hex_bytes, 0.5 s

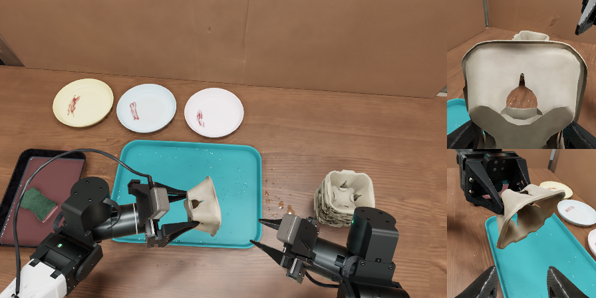R 78 575 140, -85 32 43, 41 -14 90, 37. L -54 605 192, 95 21 24, 26 -4 -97, 59. Camera 847, 2 88 47, 100 -2 0

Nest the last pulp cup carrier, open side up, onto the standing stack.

84574B89A8DB8BE88398988D8597E579794285ECEB
